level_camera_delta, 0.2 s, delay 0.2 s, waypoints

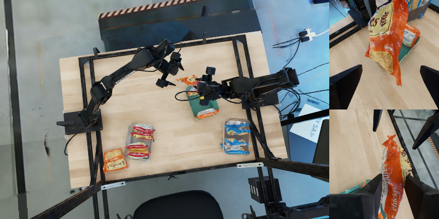R 153 1177 303, -60 69 39, 16 -38 91, 26. L 65 1189 338, 66 70 -27, -47 12 -87, 79. Camera 1448, 0 99 15, 100 0 0

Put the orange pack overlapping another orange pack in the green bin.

R499501500500501501474 L468484492500500501501
